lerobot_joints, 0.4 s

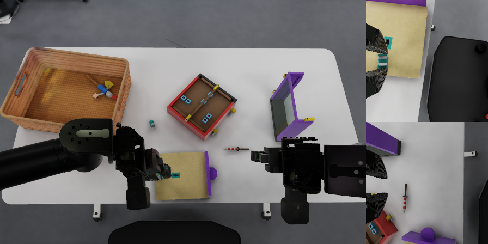R joints -103 -77 120 -135 46 -23 61, 354 -242 157, 34 1 -94, -4 100 0, 25. L joints -59 46 -87 -112 -30 -15 -64, 305 49 47, -7 -27 -96, -16 95 -26, 25. Camera 146 -6 872, 39 -1 -92, 2 -100 2
{"right_j1.pos": -103.4, "right_j2.pos": -77.3, "right_j3.pos": 119.8, "right_j4.pos": -135.3, "right_j5.pos": 45.6, "right_j6.pos": -22.5, "right_j7.pos": 60.8, "right_grip.pos": 26, "left_j1.pos": -58.8, "left_j2.pos": 46.0, "left_j3.pos": -87.2, "left_j4.pos": -111.8, "left_j5.pos": -29.6, "left_j6.pos": -15.3, "left_j7.pos": -63.7, "left_grip.pos": 27}

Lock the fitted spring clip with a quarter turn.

{"right_j1.pos": -103.4, "right_j2.pos": -77.3, "right_j3.pos": 119.8, "right_j4.pos": -135.3, "right_j5.pos": 45.6, "right_j6.pos": -22.5, "right_j7.pos": 60.8, "right_grip.pos": 27, "left_j1.pos": -65.8, "left_j2.pos": 32.5, "left_j3.pos": -89.2, "left_j4.pos": -90.1, "left_j5.pos": -14.5, "left_j6.pos": -29.9, "left_j7.pos": -75.3, "left_grip.pos": 0}
